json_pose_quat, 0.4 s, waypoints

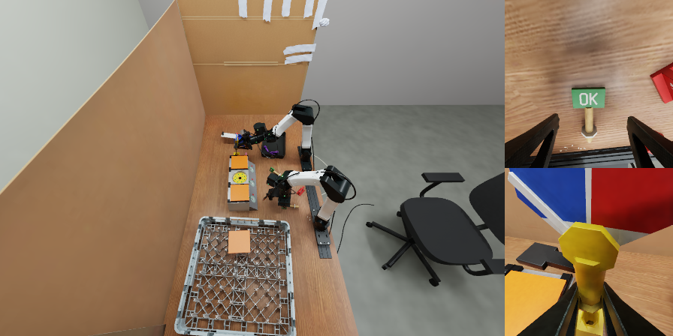R 478 -249 166, 94 22 -26, 23 -97 1, 23. L 187 102 55, -12 -4 -99, -17 -98 6, 71. Camera 379 622 1060, 0 -61 -79, -100 0 0
{"right": {"position": [0.478, -0.249, 0.166], "rotation": [0.066, -0.788, -0.093, -0.605], "gripper": 0.023}, "left": {"position": [0.187, 0.102, 0.055], "rotation": [0.023, 0.994, -0.088, -0.060], "gripper": 0.071}}

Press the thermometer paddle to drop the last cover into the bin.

{"right": {"position": [0.479, -0.249, 0.164], "rotation": [0.063, -0.788, -0.099, -0.604], "gripper": 0.000}, "left": {"position": [0.188, 0.104, 0.054], "rotation": [0.016, 0.994, -0.088, -0.056], "gripper": 0.072}}
